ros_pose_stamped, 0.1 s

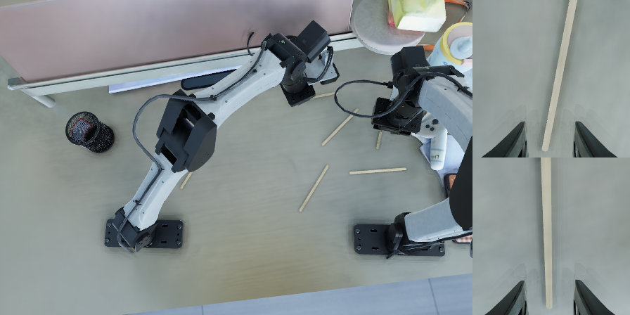R 272 -295 35, -1 -1 -100, -25 -97 1, 34. L 366 -87 40, 9 -24 -97, -93 -36 0, 34. Camera -7 -7 860, 24 10 -97, 3 -100 -10
right_pose: {position: {x: 0.2720, y: -0.2950, z: 0.0352}, orientation: {x: 0.992, y: -0.126, z: -0.006, w: 0.004}}
right_gripper: {position: 0.0339}
left_pose: {position: {x: 0.3657, y: -0.0869, z: 0.0400}, orientation: {x: 0.819, y: -0.559, z: 0.106, w: 0.075}}
left_gripper: {position: 0.0337}

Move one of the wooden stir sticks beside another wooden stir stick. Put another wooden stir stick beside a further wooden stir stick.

right_pose: {position: {x: 0.2689, y: -0.2940, z: 0.0223}, orientation: {x: 0.992, y: -0.126, z: -0.010, w: 0.004}}
right_gripper: {position: 0.0334}
left_pose: {position: {x: 0.3608, y: -0.0802, z: 0.0231}, orientation: {x: 0.821, y: -0.559, z: 0.094, w: 0.072}}
left_gripper: {position: 0.0330}
